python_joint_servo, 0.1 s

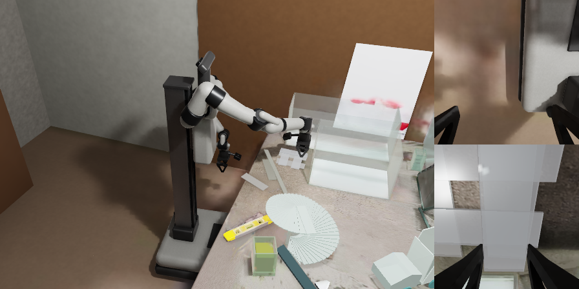R joints -57 -10 -58 -43 -47 -40 -73, 532 108 30, 1 -1 -100, 11 99 -1, 43. L joints 59 60 6 -117 48 40 14, 74 304 -278, 1 0 -100, 0 -100 0, 89. Torso joints 585. Base. Camera 430 -1647 1249, -17 81 -56, 98 20 0
right.servo_j([-0.998, -0.182, -1.015, -0.757, -0.828, -0.702, -1.270])
right.gripper.move(0.043)
left.servo_j([1.036, 1.040, 0.103, -2.050, 0.831, 0.705, 0.244])
left.gripper.move(0.089)
torso.move(0.585)
base.move(0.000, 0.000, 0.000)

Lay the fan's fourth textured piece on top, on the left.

right.servo_j([-0.986, -0.194, -1.006, -0.736, -0.856, -0.708, -1.257])
right.gripper.move(0.000)
left.gripper.move(0.090)
